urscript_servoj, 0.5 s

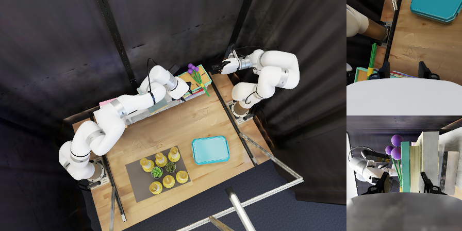R joints -120 -18 -5 15 66 103 -60, 251 -408 263, 16 99 0, 0 0 -100, 51. L joints 22 31 -6 109 -27 56 -69, 138 -170 311, -28 -49 -82, -21 87 -45, 51. Camera -294 112 1481, 29 -13 -95, -41 -91 0
servoj([-2.0917, -0.3111, -0.0821, 0.2667, 1.1586, 1.8061, -1.0455]) # right
rq_move(108) # right
servoj([0.3907, 0.5331, -0.1100, 1.9020, -0.4714, 0.9857, -1.2116]) # left
rq_move(107) # left

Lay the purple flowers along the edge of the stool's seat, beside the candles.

rq_move(107) # right
servoj([0.1948, 0.7481, 0.0295, 2.1008, -0.3001, 0.6329, -1.2243]) # left
rq_move(104) # left
